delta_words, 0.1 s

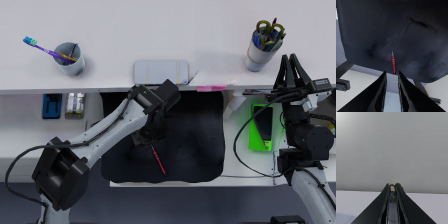R 280 649 373, -16 -42 89, 98 5 20, 16. L -40 940 268, 3 99 -10, 93 1 36, 26. Camera 1049, 1 93 36, 100 -1 0

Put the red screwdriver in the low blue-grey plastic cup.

R right 0 open 1 L right 6 down 23 near 14 tipnear 6 ccw 6 tipright 2 open 1
